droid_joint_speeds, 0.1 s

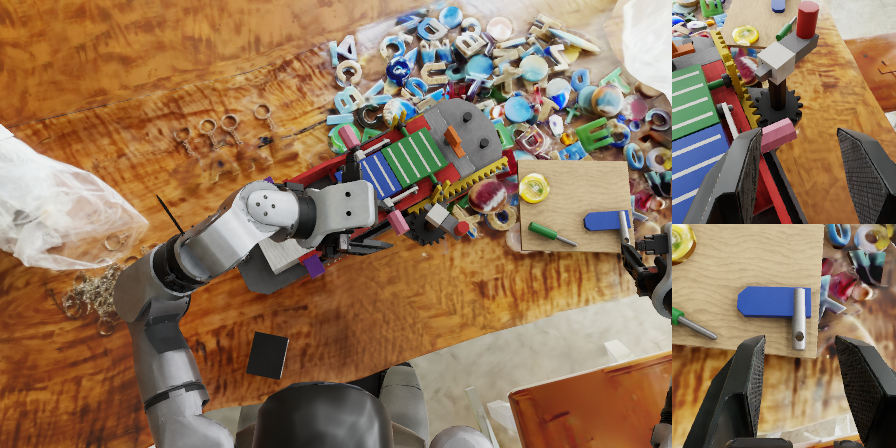R joints -75 -114 81 15 87 30 34, 277 -396 86, 70 3 -72, 11 -99 6, 38. L joints -87 40 -29 -7 -56 72 -44, 276 -56 153, 6 -84 -54, -100 -7 0, 40. Camera 117 -2 846, 23 1 -97, 4 -100 0

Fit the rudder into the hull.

[0.04, 0.06, 0.07, 0.07, 0.03, -0.10, -0.02, 0.53, 0.00, 0.00, 0.00, 0.00, 0.00, 0.00, 0.00, 0.51]
